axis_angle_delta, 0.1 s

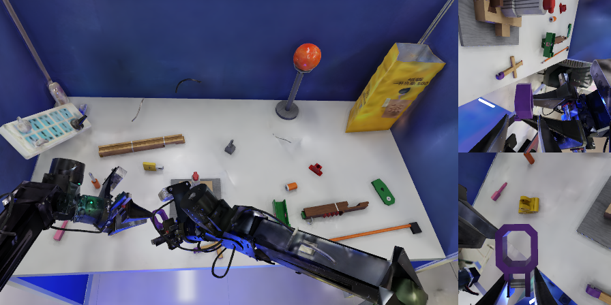R 237 83 152, 22 67 -71, 50 -70 -50, 20. L 259 127 178, 6 -83 -55, 9 -55 83, 27. Camera -2 9 853, 54 -10 -84, -6 -99 8

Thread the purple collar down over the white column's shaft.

right position: 4.2 -3.0 2.1; rotation: -0.73 0.13 -0.67 16.6; gripper: 0.9
left position: 0.1 2.7 1.2; rotation: 0.26 -0.95 -0.18 13.9; gripper: 2.7
